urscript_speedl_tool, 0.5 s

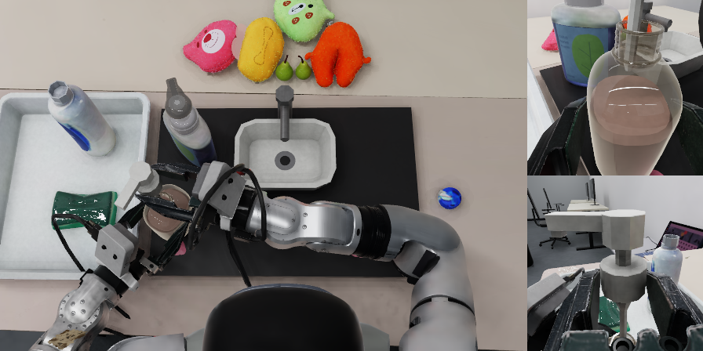R -166 654 221, -97 -3 26, 26 -1 97, 32. L -169 772 215, 56 15 82, 83 -1 -56, 55. Camera 849, -4 94 33, 100 4 0

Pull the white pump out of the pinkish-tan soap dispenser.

speedl(in_tool([0.066, 0.000, 0.002, 0.00, 0.00, 0.00]), a=5) # right
rq_move(207) # right
speedl(in_tool([0.000, 0.000, 0.000, 0.00, 0.00, 0.00]), a=5) # left
rq_move(134) # left
